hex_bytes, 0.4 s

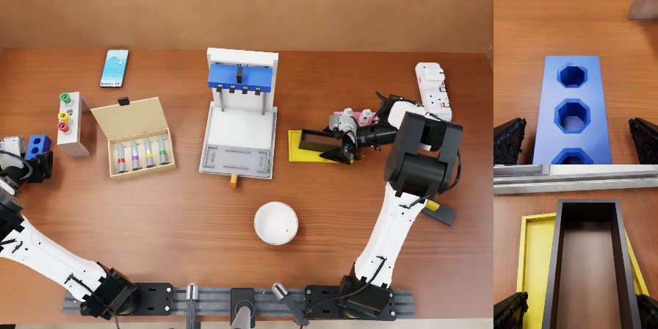R 216 858 452, -81 57 12, 16 2 99, 67. L -578 856 415, -3 56 83, 100 -1 4, 69. Camera 886, 0 91 41, 100 0 0

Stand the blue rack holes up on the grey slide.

88C85771279F7E777F3AF8017E77E581780480C3AA
